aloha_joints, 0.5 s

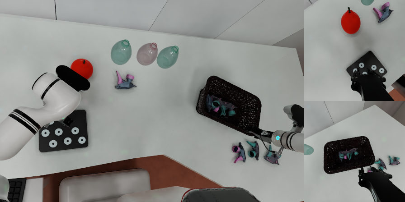R joints 88 46 -77 119 127 28 223, 209 -476 160, 23 -18 -96, -56 -83 1, 41. L joints -35 -96 -61 -81 -50 85 176, 309 235 53, 1 0 -100, -57 -82 -1, 33. Camera 158 207 861, 24 -35 -91, -10 -94 34
[-0.617, -1.673, -1.067, -1.405, -0.865, 1.490, 3.068, 0.52, 1.539, 0.798, -1.343, 2.073, 2.223, 0.485, 3.890, 0.65]

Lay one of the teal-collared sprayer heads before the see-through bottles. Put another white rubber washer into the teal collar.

[-0.617, -1.673, -1.067, -1.405, -0.865, 1.490, 3.068, 0.52, 1.067, 0.595, -1.242, 1.697, 1.702, 0.514, 4.232, 0.67]
